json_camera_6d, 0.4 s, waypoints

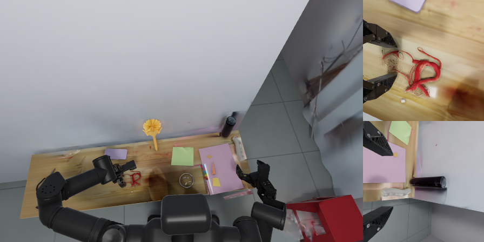R 354 219 1151, -18 -47 87, 98 -19 10, 108. L -367 362 1322, 1 44 90, 44 81 -40, 64. Camera 1353, -1 -44 -90
{"right": {"position": [0.354, 0.219, 1.151], "rotation": [-0.124, -0.863, -0.490, 0.976, -0.195, 0.097], "gripper": 0.108}, "left": {"position": [-0.367, 0.362, 1.322], "rotation": [0.899, -0.398, 0.181, 0.437, 0.807, -0.397], "gripper": 0.064}}

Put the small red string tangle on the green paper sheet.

{"right": {"position": [0.354, 0.219, 1.151], "rotation": [-0.124, -0.863, -0.490, 0.976, -0.195, 0.097], "gripper": 0.108}, "left": {"position": [-0.368, 0.364, 1.323], "rotation": [0.899, -0.398, 0.182, 0.437, 0.807, -0.397], "gripper": 0.044}}
